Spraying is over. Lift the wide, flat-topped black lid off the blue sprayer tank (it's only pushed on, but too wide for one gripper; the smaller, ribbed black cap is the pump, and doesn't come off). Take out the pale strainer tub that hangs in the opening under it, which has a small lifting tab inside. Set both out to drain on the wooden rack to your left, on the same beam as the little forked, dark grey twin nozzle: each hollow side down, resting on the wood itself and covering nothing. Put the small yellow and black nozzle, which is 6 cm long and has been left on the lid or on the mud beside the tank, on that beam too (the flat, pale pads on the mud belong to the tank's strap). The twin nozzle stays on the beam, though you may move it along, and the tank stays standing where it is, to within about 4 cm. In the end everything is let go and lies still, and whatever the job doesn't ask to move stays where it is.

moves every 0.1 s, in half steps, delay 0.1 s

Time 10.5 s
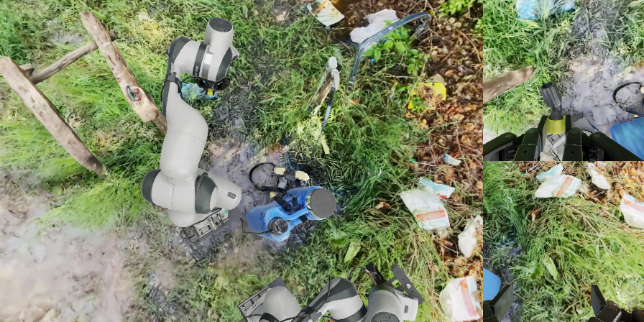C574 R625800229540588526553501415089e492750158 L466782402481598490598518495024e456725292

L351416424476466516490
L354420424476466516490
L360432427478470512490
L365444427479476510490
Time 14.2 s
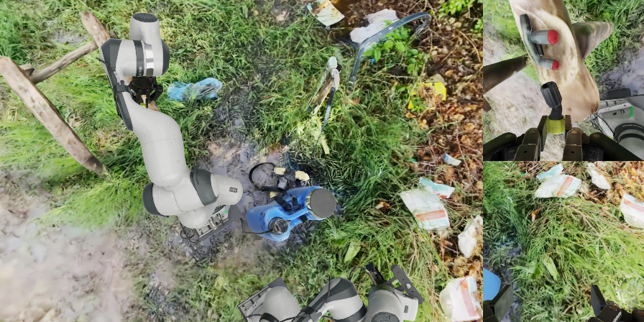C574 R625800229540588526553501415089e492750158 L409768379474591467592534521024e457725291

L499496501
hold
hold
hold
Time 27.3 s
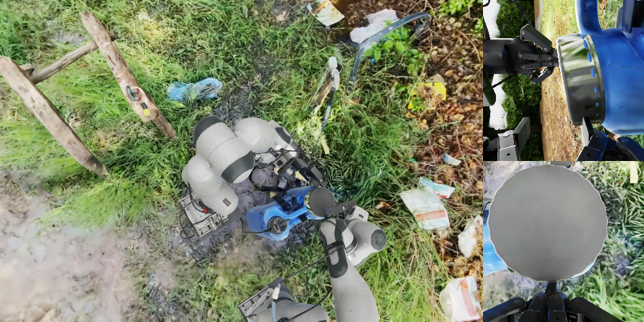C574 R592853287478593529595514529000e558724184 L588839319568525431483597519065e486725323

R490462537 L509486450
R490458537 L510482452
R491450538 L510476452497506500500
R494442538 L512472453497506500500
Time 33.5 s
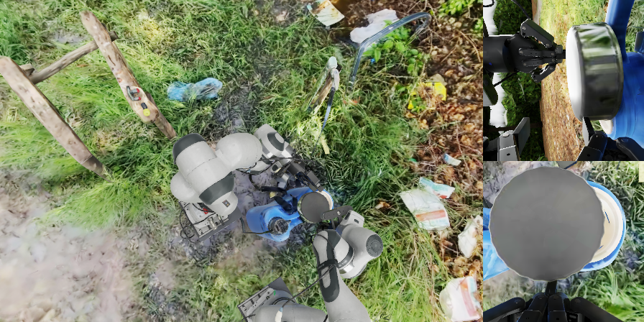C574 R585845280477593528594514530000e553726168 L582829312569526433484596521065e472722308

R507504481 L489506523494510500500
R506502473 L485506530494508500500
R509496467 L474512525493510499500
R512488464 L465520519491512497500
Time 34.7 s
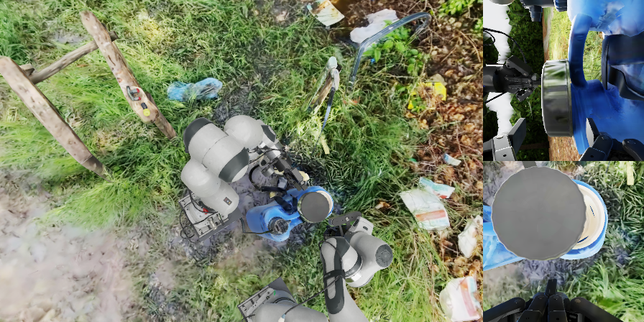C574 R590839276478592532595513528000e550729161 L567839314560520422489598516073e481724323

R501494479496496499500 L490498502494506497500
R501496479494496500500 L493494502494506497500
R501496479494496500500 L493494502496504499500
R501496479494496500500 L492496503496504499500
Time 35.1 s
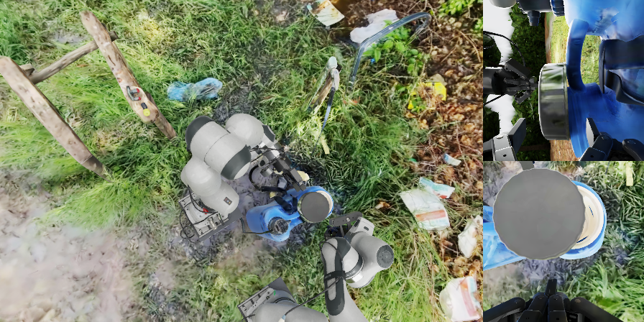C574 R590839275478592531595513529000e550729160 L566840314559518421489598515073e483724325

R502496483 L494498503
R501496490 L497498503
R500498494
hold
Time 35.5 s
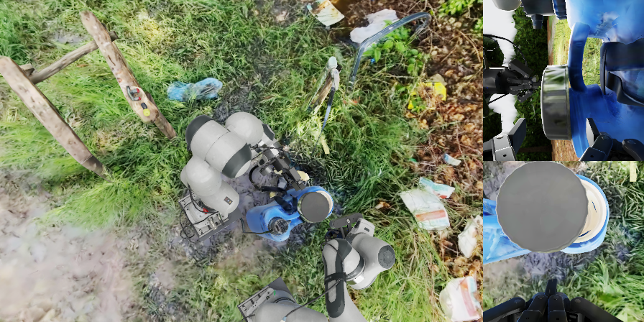C574 R591838273478593529594513530000e550729159 L565839315559517421490599513073e483725326

hold
hold
hold
hold
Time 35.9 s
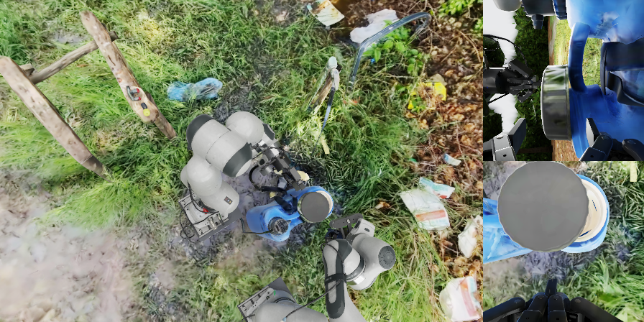C574 R591838273478593529594513530000e550730159 L565839315558516420490599513073e483725326

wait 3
L501500496
L504500490499500501500
L509500481499500504500
L514500474496498507500
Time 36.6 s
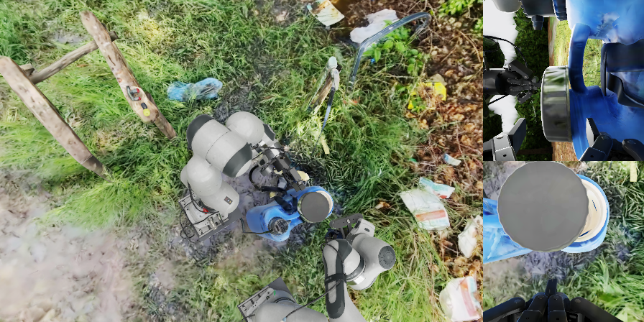C574 R591838273478593529594513530000e550730159 L565839314557516420490599513073e484725326

L519502468496496507500
L523504467496494507500
L523506467497494509500
L522510471497494509500
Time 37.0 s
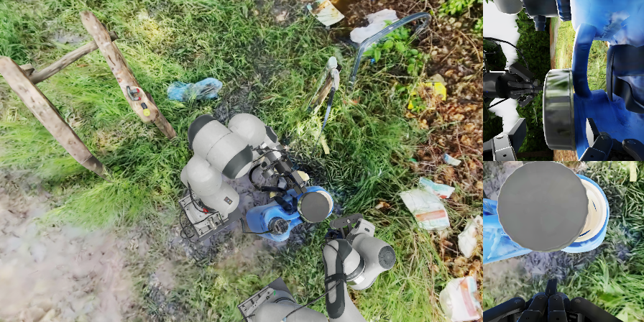C574 R591838273478593529594513530000e550730159 L567839310556515419490599512073e484725326

L518512478500494508500
L515514484500494508500
L511514491500494508500
L508514494500494508500
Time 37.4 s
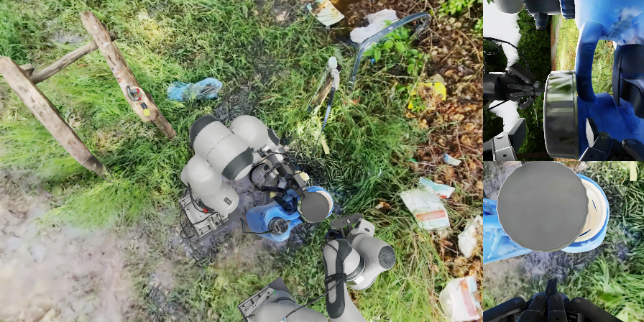C574 R591838273478593529594513530000e550730159 L569839307556515418490599511073e485725325

L508514497500492508500
L508514497500492508500
L507512496500492508500
L506510494499496507500
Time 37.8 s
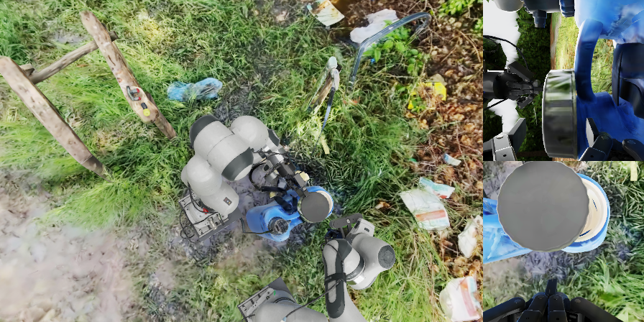C574 R591838273477593529594514530000e550729159 L569839307557515419489599511073e485725325

L501504496500498506460
L500500500500498503460
L500498503500498500460
L500496503501498499460
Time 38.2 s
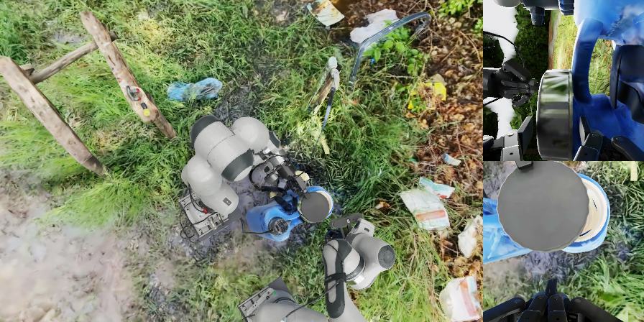C574 R591838273477593529594514530000e550729159 L570841306557517420486598510053e485725324

L497496503501500499460
L497500503503500500460
L497500503501500499460
L497500503501500499460
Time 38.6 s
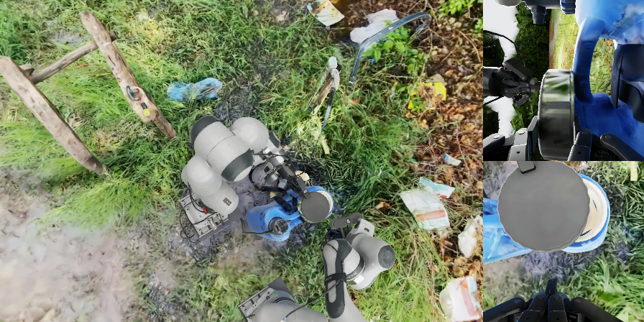C574 R591838273477593529594514530000e550729159 L570840306558516420486599510042e485725324

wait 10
L499494499
L500488500
L495466509503502500490
L488446516
L475424532507504504490
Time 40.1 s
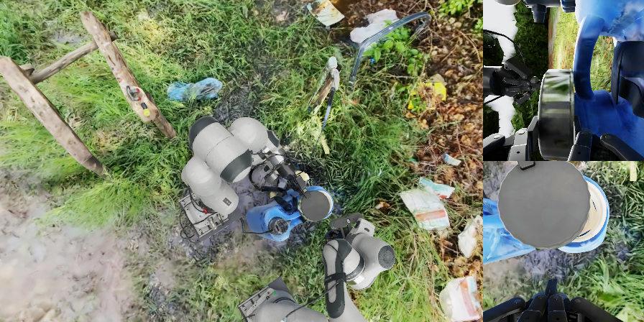C574 R591838273478593529594513530000e550729159 L570839309559518421487598513042e482724321

L463408545509506505490
L442396567513506510490
L429394584516506512490
L418396601523508516490
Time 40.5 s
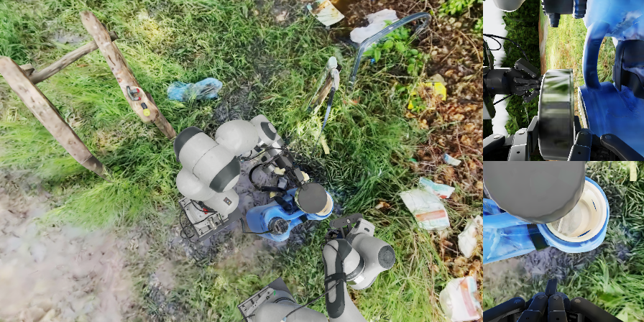C574 R591838273478593529594513530000e550729159 L565830317557525421486597520042e473722314

L411402611526510519490
R500496503 L407408618529510525490
R499494504 L404416621529510528490
R499488513 L400420623529514528490
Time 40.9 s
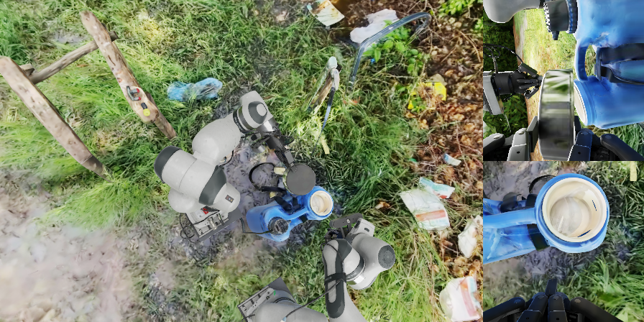C574 R591838273478593529594513530000e550729159 L552818334552542425481591537042e463723303

R498480520499502499500 L397424623526520528490
R499474535494506500500 L391426620523526525490
R501470548490512502500 L388428620518532522490
R503474564480518503514 L386430620513538518490
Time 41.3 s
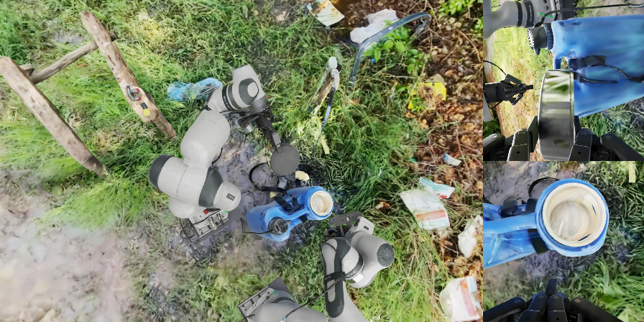C574 R590837276478593529595513528000e550729160 L535808352541560431476580555042e461723300

R502480574470524508512 L381436622509546514490
R501494583461530512521 L379440625506552511490
R499504591454536514512 L377440626503556511490
R502512590451538514524 L377438629502556510490
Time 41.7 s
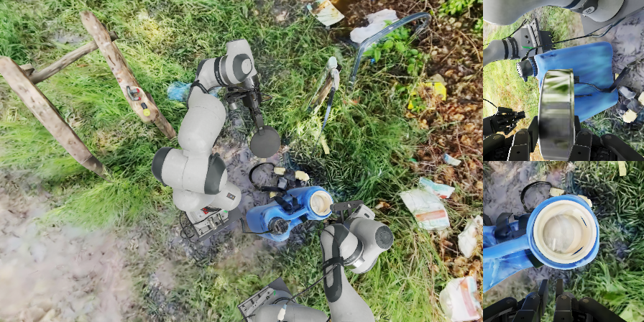C574 R590834285480595523598518513019e552726171 L517798368524569432485572568042e463722308

R502516590451538514514 L377436629502556510490
R502514574459530511512 L376434630500556511490
R503510558469522509500 L377432629499556513490
R499502535479512508500 L377432626492556517490
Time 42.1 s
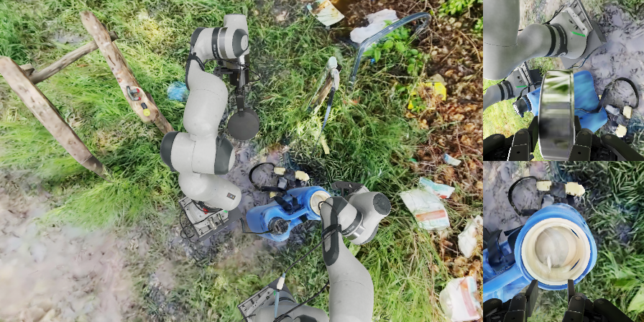C574 R591837297479598507597522490038e553723194 L495789387500575433505567574042e470723323

R496494518486506509500 L381434625486554520490
R492488509492502509500 L383438623475552526490
R487486505495502509500 L387442622471550530490
R486486503497500509500 L390446622463548536490
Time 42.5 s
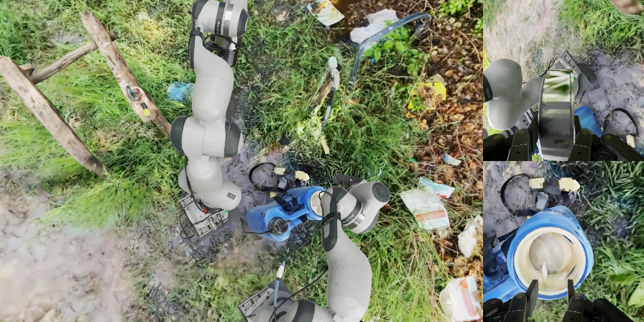C574 R592838299479598503597521487038e553723201 L477781401478572434517569570042e475726336

R486488503497500509500 L394448620459546541490
R489490503496500507500 L398448619457544542490
R494494503 L401450616456542544490
L404450613456540544490
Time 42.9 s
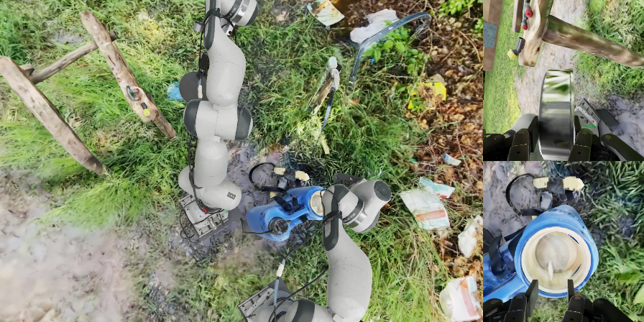C574 R590836299476597502596524486038e553723201 L457774417447554435518582554042e482734352

L404450607457540542490
R503504497 L402454606459540541490
L397458609463540539490
L388464592466538536490
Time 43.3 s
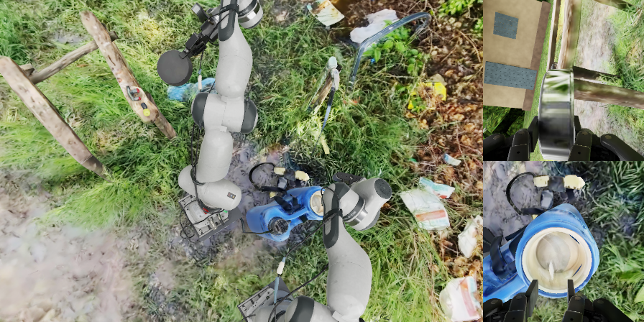C574 R590836300475597501596525485038e553723202 L441766432424527441508594534042e486741361

L382472575467534535490
L375480544471528528490
L373488520475524523490
L372496489482518513490
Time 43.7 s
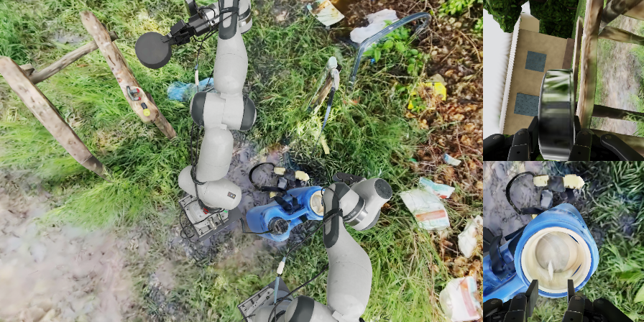C574 R590836299475597501596525485038e553723203 L423761444412506452495598520042e484742362

L372500466487514507490
L381508451492512503490
L391514443494510503490
L408522446496508502490
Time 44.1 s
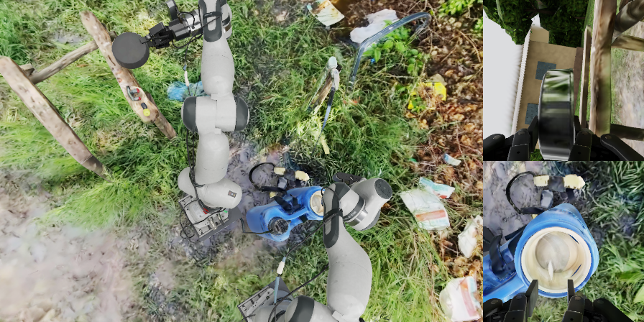C574 R590836299475597501596525486038e553723203 L402760440410499456492599514042e478737357

L424528452499508501490
L451526467500508503490
L473522479502508504490
L491514492502506504490
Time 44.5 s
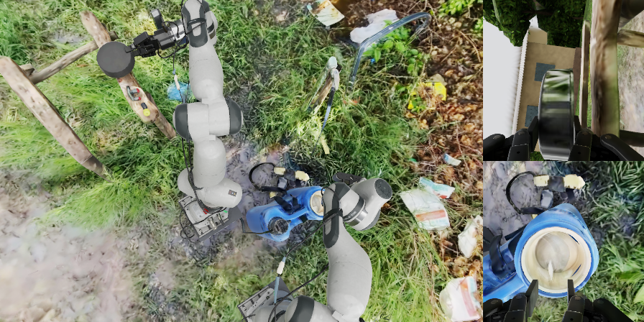C574 R590836299475597501596525486038e553723202 L390763433410500457493599513042e474733351

L501508501502506504490
L504502504503506506490
L504500507503506506490
L506500506503504506490
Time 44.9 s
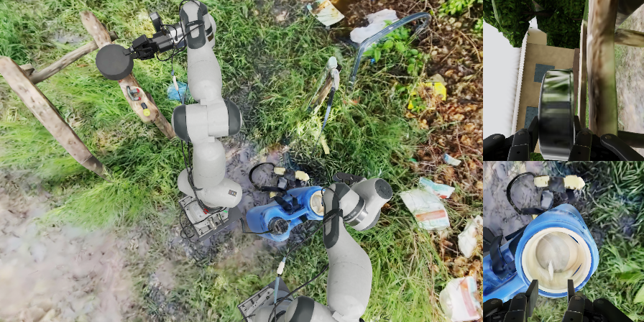C574 R590836300475597501596525486038e553723202 L389764431410500457494599513042e473732350

L506500506503504506490
L506500506
L504500504
hold
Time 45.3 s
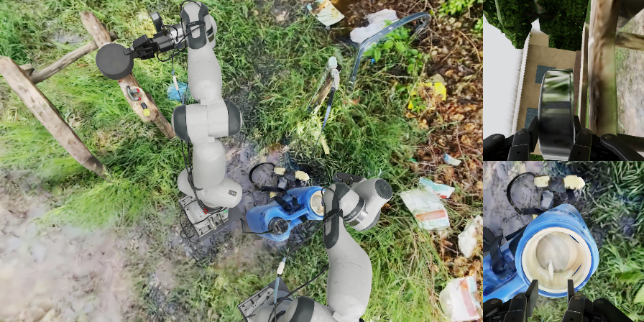C574 R590836299475597501596525486038e553723202 L389764432409498459492599514042e473732350

hold
hold
hold
hold
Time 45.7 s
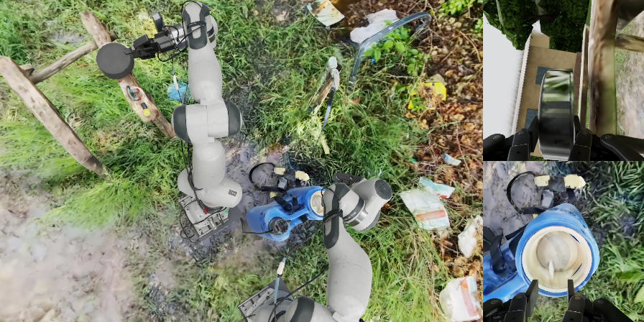C574 R590836299475597501596525486038e553723202 L390764432409498459491599514042e473732349

hold
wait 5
R500508506500504500500 L501506501
R497516509500508500500 L503510500
R496532516497516500500 L504518501
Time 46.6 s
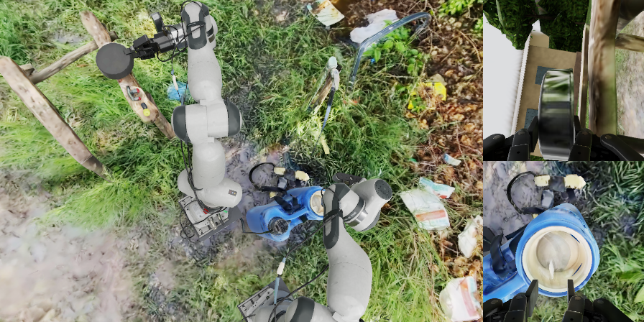C574 R590836299475597501596525486038e553723202 L389764432409498459492599514042e473732349

R496546524496522499500 L504524501
R498558531494526497500 L503528503
R497568535494526497500 L502532504
R494568533494520497500 L502532504
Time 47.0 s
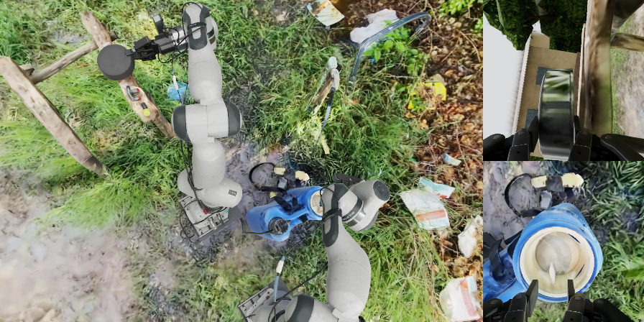C574 R589840300474596502594526478038e553724204 L390766432409498459491599514042e473732349

R494566530496516496500 L500532506
R492560526497510497500 L500532506
R492556523498508496500 L502532504
R492550520500506497500 L500530503
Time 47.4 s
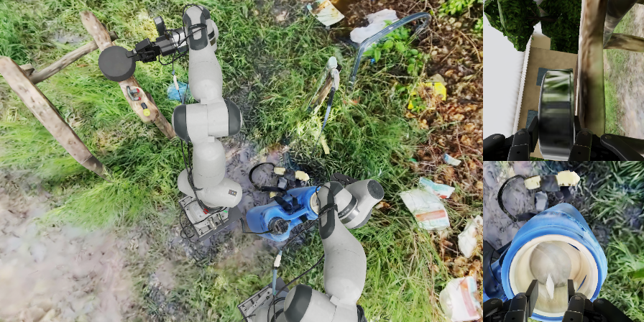C574 R587848301474596501592525472038e553725210 L390769432408497460491599513042e473732350

R493546519500504497500 L500528503
R498536517 L500522503
R499530516 L500520503
R500522517 L500518503
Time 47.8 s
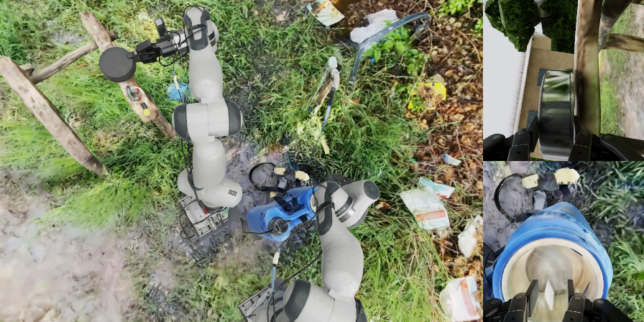C574 R586853302474596501592525470038e553725213 L390770432408496460490599513042e473732351

R500518517 L500518503
R500516517501502496540 L500518503
R502516516501502496540 L500514503
R502516516501502496540 L500512503
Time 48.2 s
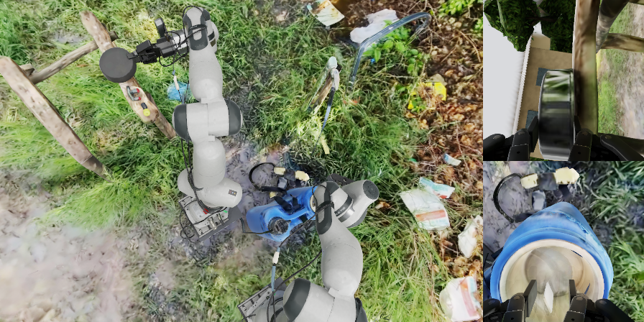C574 R586854302474597501592525470046e553725213 L390771432408497460491599513042e473732351

R500514514500502497538 L500512503
R502510510501502499529 L500512503
R500508508501502499526 L500512503
R500508508501502499526 L502512504
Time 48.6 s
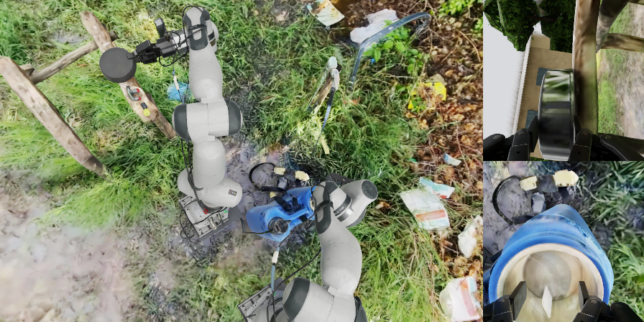C574 R586854303475597501592525470064e553726214 L390771432409497460491599514042e473732351

R502508507499500499526 L502512504
R502508507499500499526 L502512504
R502508507499500499526 L502512504
R502508507499500499526 L503512503
R502508507499500499526 L503512503
R502508507499500499526 L503512503
R502508507499500499526 L503512503
R502508507499500499526 L503512503
R502508507499500499526 L503512503
R502508507499500499526 L503512503
R502508507499500499526 L503510503
R502508507499500499526 L503510503
R502508507499500499526 L503510503
R502508507499500499526 L503512503
R502508507499500499526 L503512503
R502508507499500499526 L503512503
R502504507499500499526 L503510503
R502500507499500499526 L503508503
R504488507499500499526 L503508503
R509476505499500499526 L503506503
R513462507499500499526 L503504503500500497529
R516448507499500499526 L503504503500500497529
R520434505499500499526 L503504503500500497529
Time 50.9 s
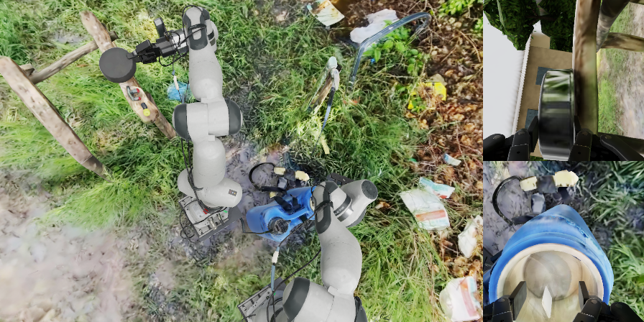C574 R586854303475597502592525470064e553726214 L390771432409497459491599514046e473733351

R523420505500500497526 L502498504500500500521
R527412504500502497526 L502492504500500500511
R528410499501502499525 L500492503
R524408498503500500525 L503492503
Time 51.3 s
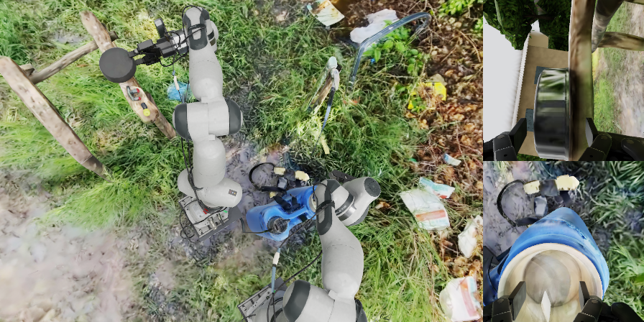C574 R587848305475597502592525470065e553725212 L390772432409498459492599514071e474733351

R518408498504498498525 L503494503
R509404503508492497524 L509496505
R499400510514490497524 L514498508
R484398523521484498524 L526498514
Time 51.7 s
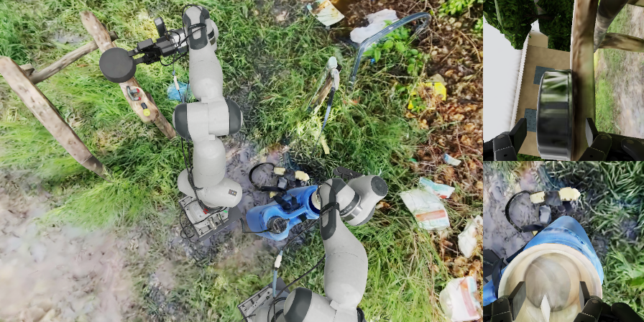C574 R589837309476597509593525473065e552724206 L390772433409499459492599515071e474733352

R471398533525480497524 L536498517
R457408548532476495524 L553494523498498496500
R448416561538474495524 L566488524498498493500
R438432574542472496524 L581482522500498486500
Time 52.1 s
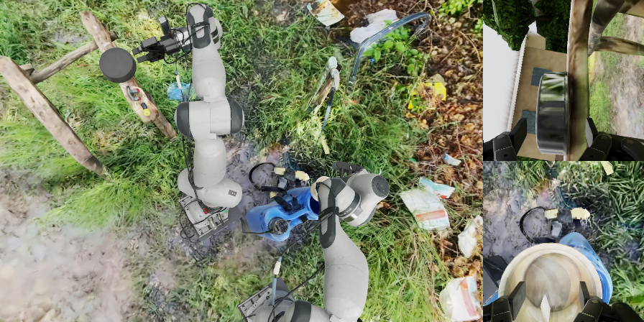C574 R584824317477595521595526485065e552723200 L396773437408502461495598517071e476734353

R431446578544472497524 L592478519500498480500
R428460581545470496524 L601480510498500470500
R426466584547470495524 L605482503495504465500
R424468585547470495524 L606490490489510456500
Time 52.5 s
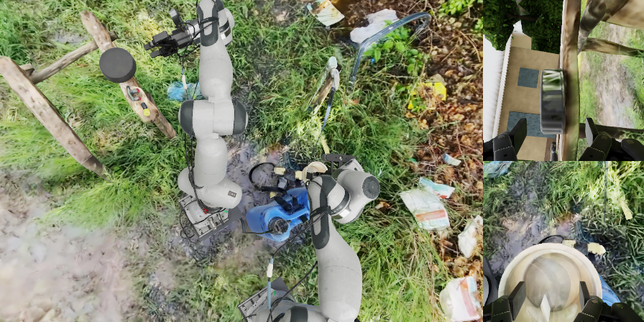C574 R574818330475590536596526502065e551723199 L408772441408512462505598519071e478734353

R426470590545472493524 L604494478486516451500
R427474594544472492524 L601502464480522445500
R430480597542474493524 L596506454477526443500
R430486599538474492524 L595514450476532441504
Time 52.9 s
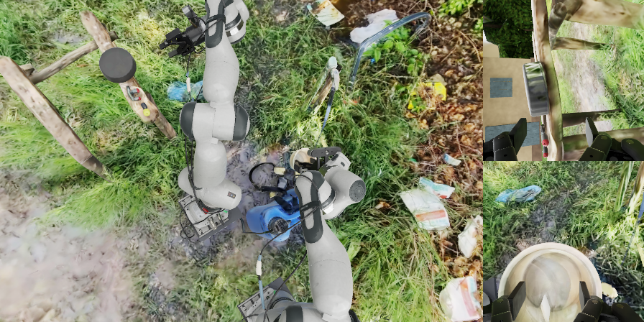C574 R561815343470579553595522520065e549723202 L424774441411533468531594513071e479731348

R433486605537476491524 L592522447474536440500
R435488609534480491524 L589530447474538440505
R433490611530482492524 L589532447474540440500
R432496612527482492524 L589534447474540440500
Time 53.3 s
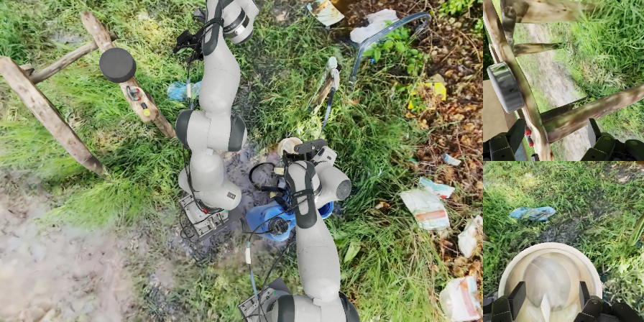C574 R550815356466570563593516533065e546724211 L440777437421557476559581497076e477727338

R434498613524484492524 L589534447476540441500
R434498616524486492524 L589536447476542441500
R432498618525486494524 L589536447476542441500
R431498616525486494524 L589536447476542441500
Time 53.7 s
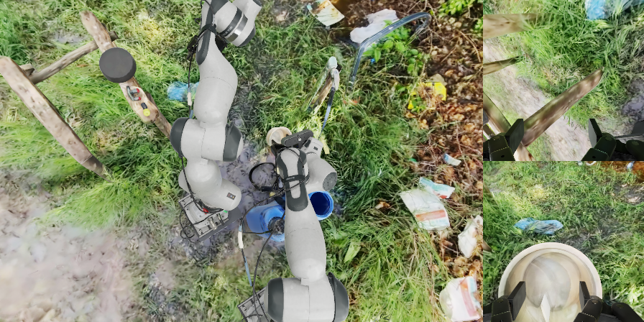C574 R538817368462564567591511540065e541728222 L455782432439577480579557478077e474725331

R432496615525486494524 L589536447476540441500
R439494610524488492524 L589538450477540443505
R442492608522490494524 L589538450477540443505
R457488589520492494524 L586540450479540441505
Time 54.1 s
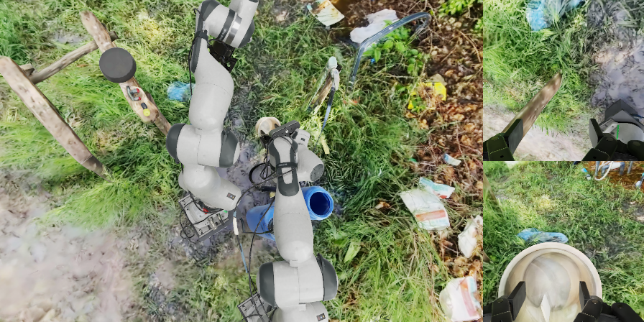C574 R527820381459558570588506546065e537733233 L470786427462590480587528458081e471723326

R469484573517492494524e497532547 L586540450477540440500
R486478553513494495524e505520530 L586538450477540440500
R497472538511496497524 L588538448479540441500
R505468530510498498524 L588538448479540441500
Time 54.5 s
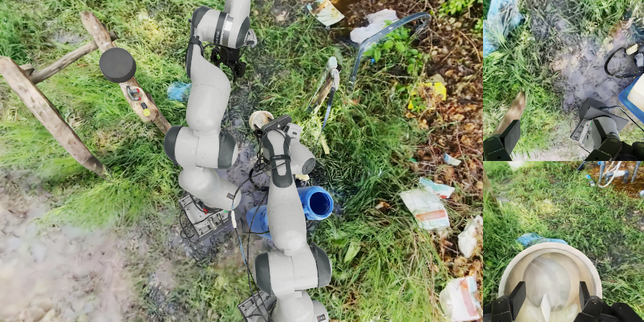C574 R521822388458556572587503549065e535737239 L486791422487596474581495442084e470723325

R506468522510498498524 L589540450479538441500
R503470520510498498524 L585540448480536442500
R502472518508496497524 L584540450480536445505
R502476516507498498524 L576538446483532454505
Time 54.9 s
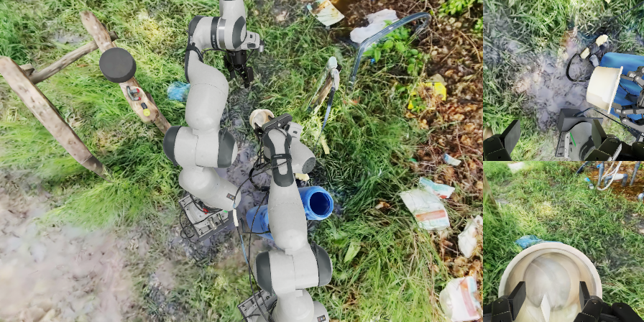C574 R522820390458554573587502549065e536738240 L500795417511593465564466431084e470723325

R503484511504498498524 L569536442485528461500
R500494506501498499524 L558532436487522471500
R499500501500498500524 L549530431491516478500
R497504500500498500524 L536526430494512486500
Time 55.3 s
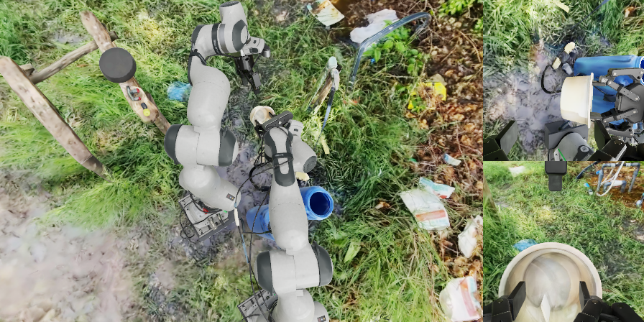C574 R522817392458553574587500549065e536738240 L513799410525586456547449428089e470723326

R499504499499500501524 L529522429497508492500
R499502499499500501524 L518516434500506494500
R499500499499500501524 L511510442
R499498499499500501524 L503508453
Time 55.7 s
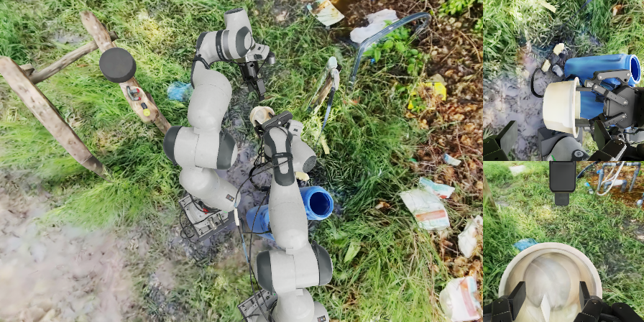C574 R522818392458553574587500550065e536738240 L517801405526585454543447427089e470723324

R499498499499500501524 L500508462
R499498499499500501524 L499508469
R499500499499500501524 L499510472
R499500499499500501524 L499510475
